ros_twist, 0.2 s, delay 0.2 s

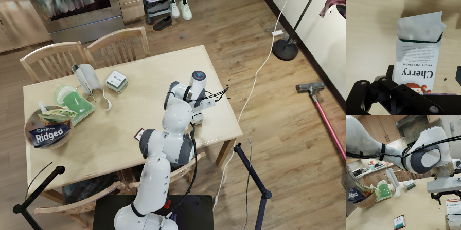R 690 -238 116, 0 2 -100, -35 94 2, 88. Camera -100 -114 1575, 45 0 -89, -1 -100 -1

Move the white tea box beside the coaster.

twist: {linear: {x: 0.001, y: 0.004, z: -0.004}, angular: {x: 0.00, y: 0.00, z: 0.00}}
gripper: {position: 0.088}
